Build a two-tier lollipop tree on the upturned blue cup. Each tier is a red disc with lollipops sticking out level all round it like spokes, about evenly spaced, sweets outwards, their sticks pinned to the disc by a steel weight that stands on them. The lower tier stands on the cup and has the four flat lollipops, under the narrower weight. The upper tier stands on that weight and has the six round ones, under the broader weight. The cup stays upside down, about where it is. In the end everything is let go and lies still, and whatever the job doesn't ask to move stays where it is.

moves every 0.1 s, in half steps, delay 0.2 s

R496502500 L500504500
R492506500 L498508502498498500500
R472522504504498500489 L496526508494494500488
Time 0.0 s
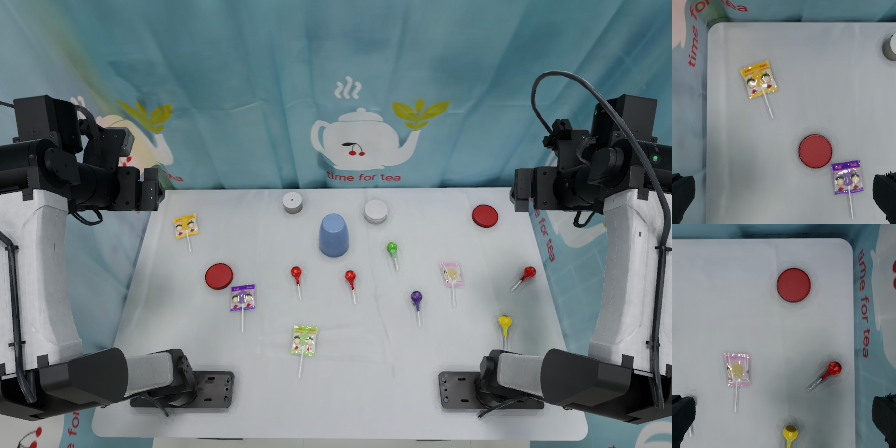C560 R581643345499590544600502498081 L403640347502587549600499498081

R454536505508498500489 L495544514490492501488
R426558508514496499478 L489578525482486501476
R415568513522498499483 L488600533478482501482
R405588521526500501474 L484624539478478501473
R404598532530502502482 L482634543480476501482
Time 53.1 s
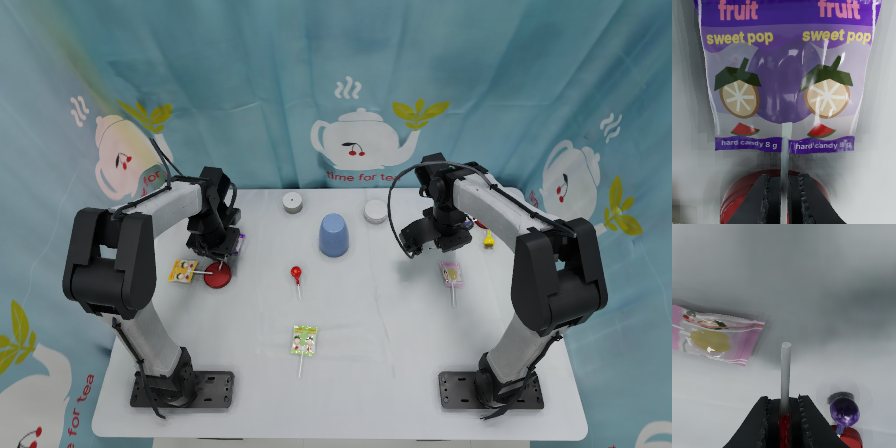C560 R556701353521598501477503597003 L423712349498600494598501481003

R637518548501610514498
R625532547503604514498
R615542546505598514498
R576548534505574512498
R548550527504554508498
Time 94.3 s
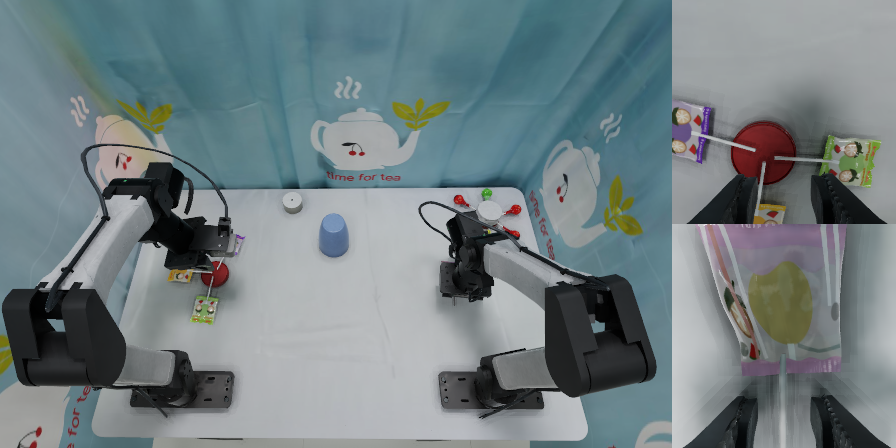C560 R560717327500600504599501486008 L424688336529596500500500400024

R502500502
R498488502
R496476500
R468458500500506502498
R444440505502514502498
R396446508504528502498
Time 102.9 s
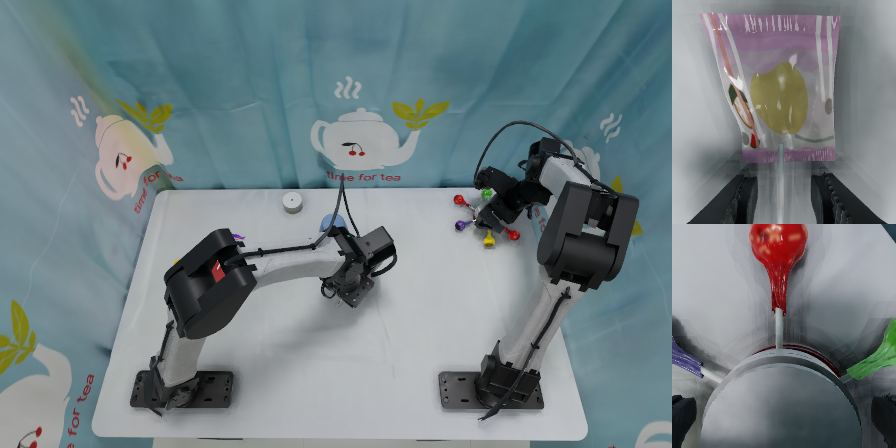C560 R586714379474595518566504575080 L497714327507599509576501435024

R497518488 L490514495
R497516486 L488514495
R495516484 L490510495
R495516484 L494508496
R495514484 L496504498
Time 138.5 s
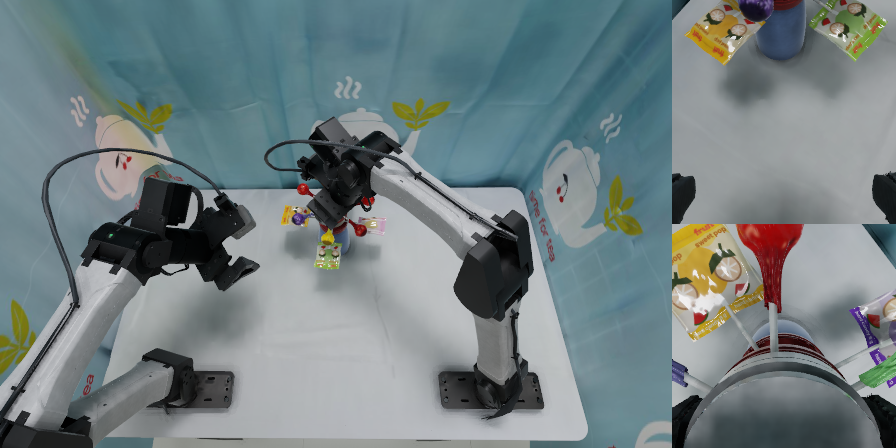C560 R489678362475595519566502575073 L447666332553577536555500417081

R504496496
R506488496
R508452494502500502500
R509418489504500506500
R517378483509500510500
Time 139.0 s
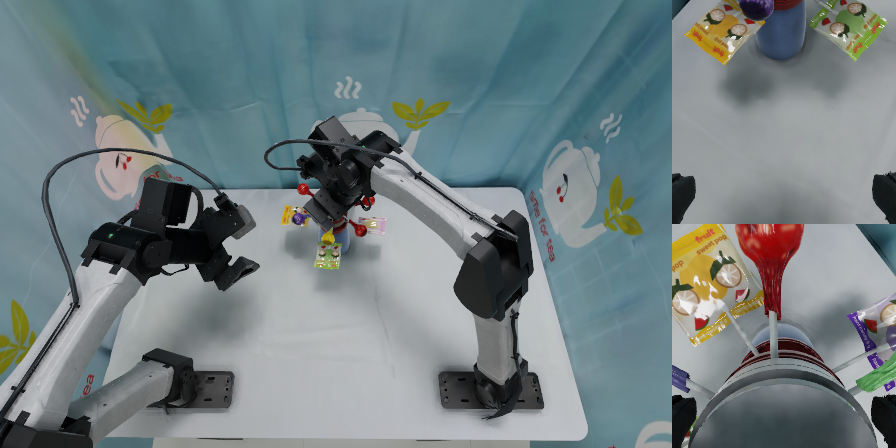C560 R488677363475595520566502575080 L447666332553577536555500417081

R525350477509500512500
R544336461511498513500
R563336448511496515500
R586382429505494512500
R598414420505492510500
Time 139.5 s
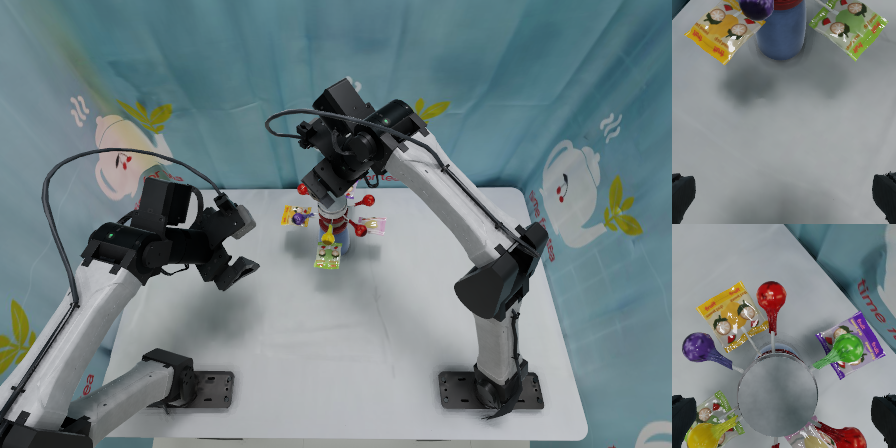C560 R489651363466589530566500575080 L447666332553577536555500417081

R599454416503490510500
R594484421503488510500
R582516431505486510500
R573534442507486512500
R561562450509484514500
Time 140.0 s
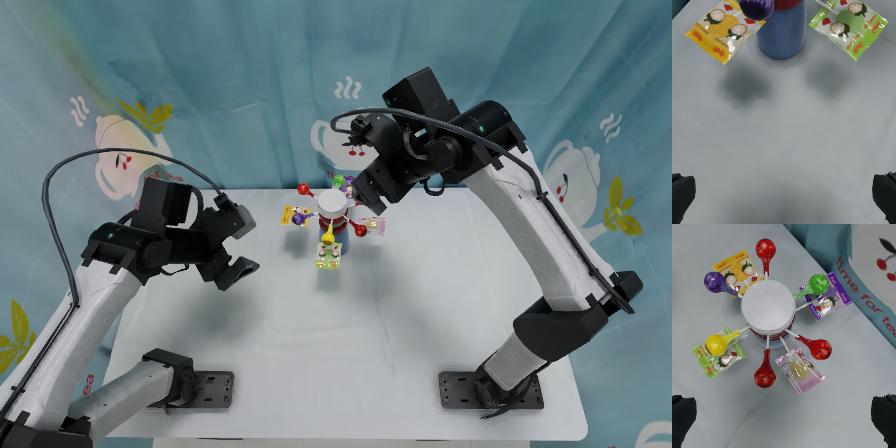C560 R511638348460585533565501576080 L447666332553577536555500417081

R552578459511486515500
R528580472513486513500
R509572485513486513500
R492542500513488511500
R488522507511492511500
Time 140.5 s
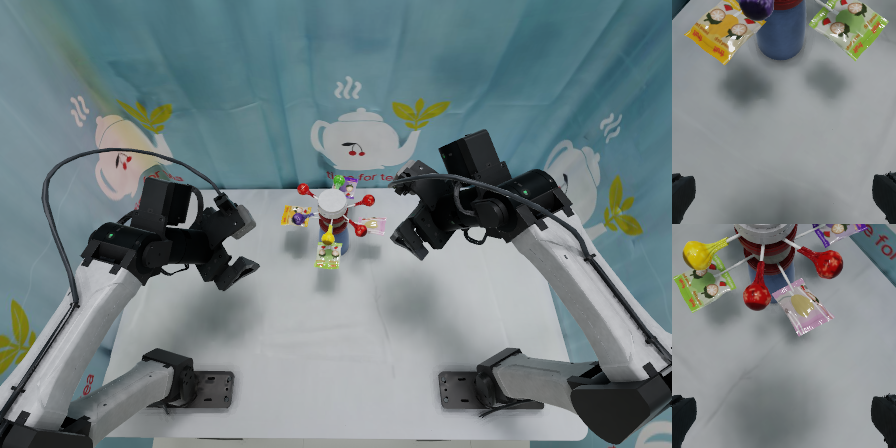C560 R524656339456584532562503578080 L447666332553577536555500417081

R486500507511494509500
R490494503506494508500
R494494496504496506500
R496496492502496506500
R496498492500496506500
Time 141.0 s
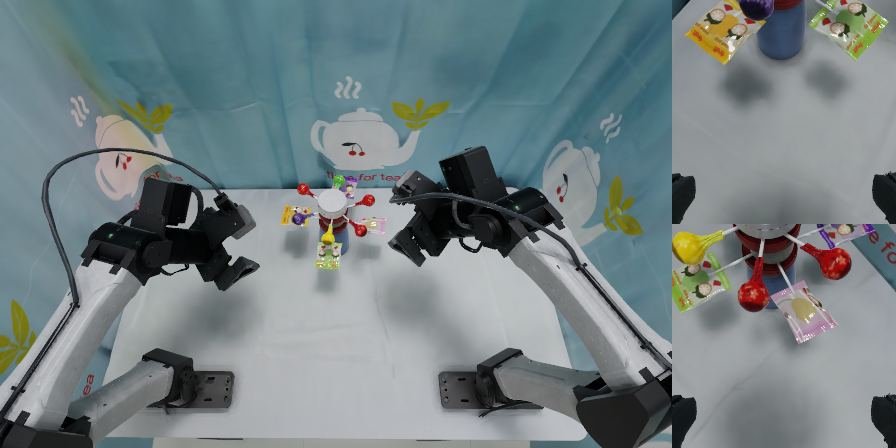C560 R522659340454582534561501580080 L447666332553577536555500417081

R498498492500496504500
R498500492
R500502494
R500502496
hold
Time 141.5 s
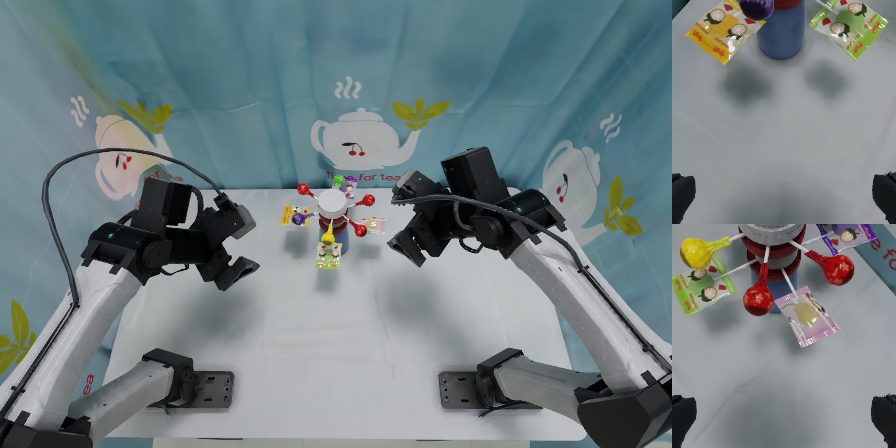C560 R522659340452581534560502580080 L447666332553577536555500417081

hold
hold
hold
hold
hold
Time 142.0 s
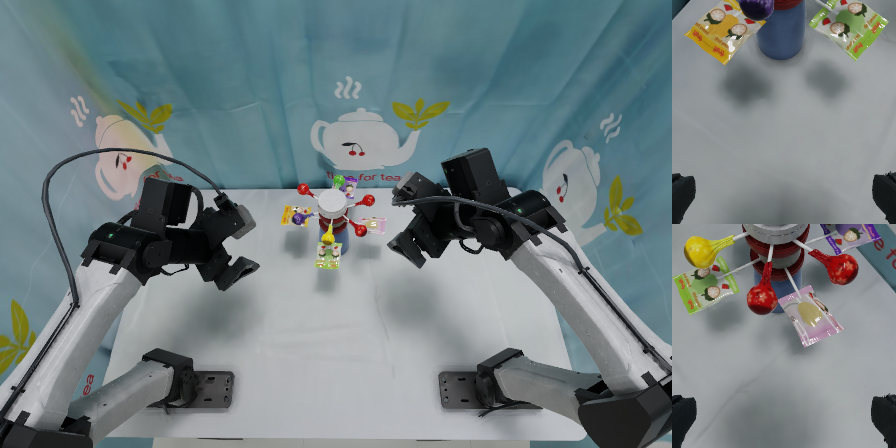C560 R522659339451580534559502581080 L447666332553577536555500417081

hold
hold
hold
hold
hold
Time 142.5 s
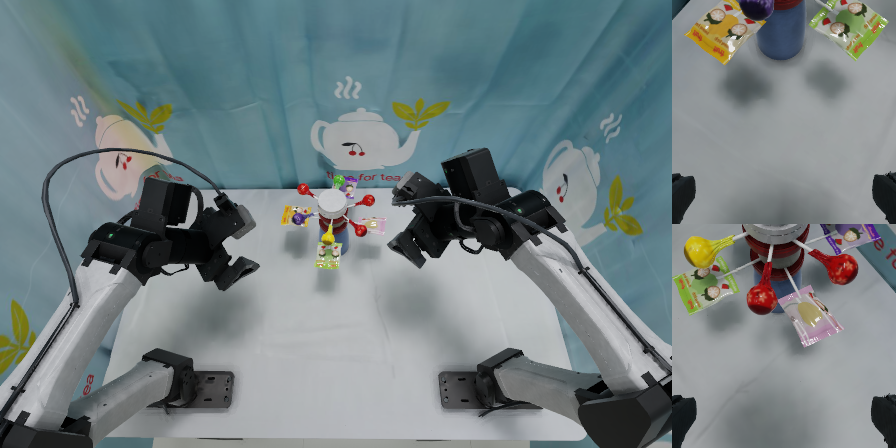C560 R522659339451580534559502581080 L447666332553577536555500417081

hold
hold
hold
hold
hold
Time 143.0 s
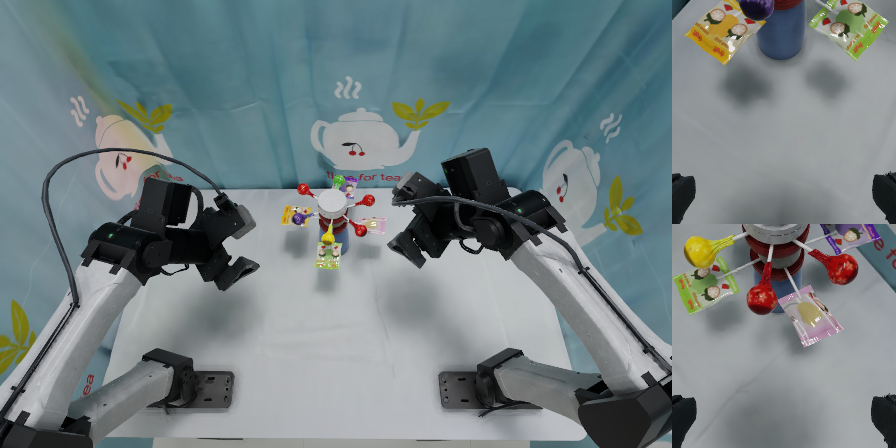C560 R522659339451580534559502581080 L447666332553577536555500417081

done
